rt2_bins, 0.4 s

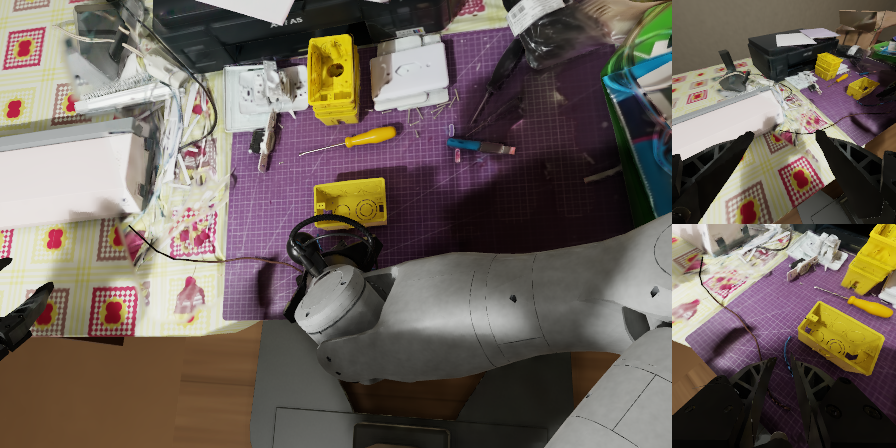R 320 24 53, 43 38 -82, 67 -74 1, 23. L 264 401 174, 76 -32 -57, -40 -92 -2, 82. Camera 152 -203 860, 25 24 -94, 7 -97 -23

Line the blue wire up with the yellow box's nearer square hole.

0 139 136 101 128 127 126 179 128 128 128 128 128 128 0
